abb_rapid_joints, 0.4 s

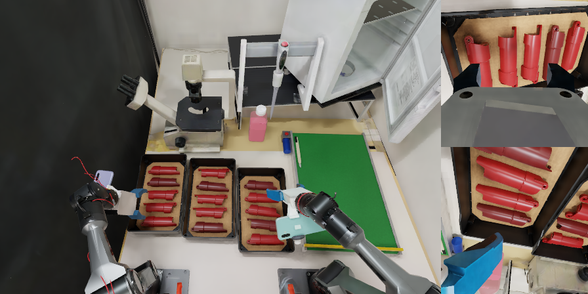R joints 35 58 -47 -15 57 -15, 279 -175 152, 49 11 -87, -24 97 0, 86. L joints 32 66 -51 -16 66 83, 236 319 120, 36 -11 -93, 93 -1 37, 74. Camera -117 25 1007, 56 2 -83, 1 -100 -2
T_ROB_R: MoveAbsJ [35.4,58.3,-47.4,-15.2,56.5,-14.9], vmax, fine, tool0;
T_ROB_R: g_MoveTo 86.1;
T_ROB_L: MoveAbsJ [32.1,66.1,-51.4,-15.6,66.3,83.1], vmax, fine, tool0;
T_ROB_L: g_MoveTo 74.1;

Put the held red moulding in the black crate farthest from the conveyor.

T_ROB_R: g_MoveTo 87.4;
T_ROB_L: MoveAbsJ [32.2,66.4,-52.5,-16.9,67.5,83.2], vmax, fine, tool0;
T_ROB_L: g_MoveTo 74.6;
